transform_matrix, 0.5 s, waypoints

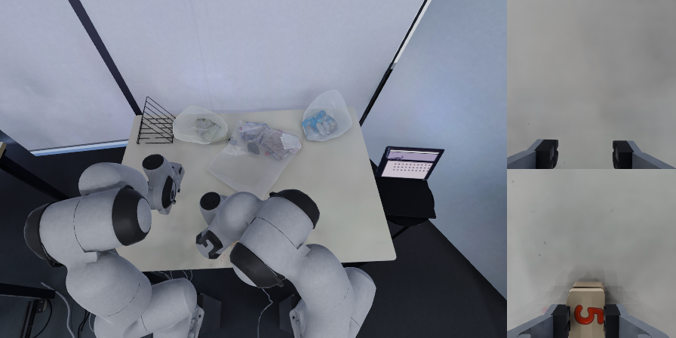R 324 120 28, 0 -1 -100, 98 -18 0, 24. L 430 308 97, -1 -1 -100, 98 -20 -1, 41. Camera -12 -31 1158, 48 1 -88, 2 -100 -1
right matrix: 0.185 0.983 -0.002 0.324 0.983 -0.185 -0.010 0.120 -0.010 0.000 -1.000 0.028; gripper: 0.024
left matrix: 0.199 0.980 -0.008 0.430 0.980 -0.199 -0.006 0.308 -0.007 -0.006 -1.000 0.097; gripper: 0.041

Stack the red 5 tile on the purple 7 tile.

right matrix: 0.175 0.985 -0.001 0.325 0.985 -0.175 -0.003 0.120 -0.003 -0.001 -1.000 0.027; gripper: 0.020
left matrix: 0.199 0.980 -0.008 0.430 0.980 -0.199 -0.006 0.308 -0.008 -0.007 -1.000 0.096
